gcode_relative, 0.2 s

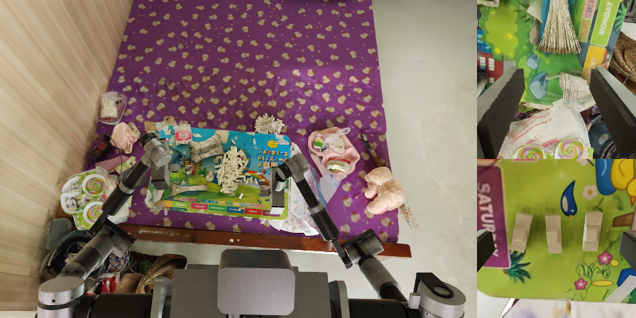R 414 -113 26, -1 0 -100, 100 -2 -1, 73. L 457 286 141, 0 -1 -100, -100 -9 0, 36. Camera 20 29 1293, 41 0 -91, 2 -100 1

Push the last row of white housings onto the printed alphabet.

T1 G91 G1 X0.1 Y0.4 Z-5.8 A0.0 B0.0 C0.0 S71.4
T2 G91 G1 X0.0 Y0.0 Z0.0 A0.0 B0.0 C0.0 S35.9
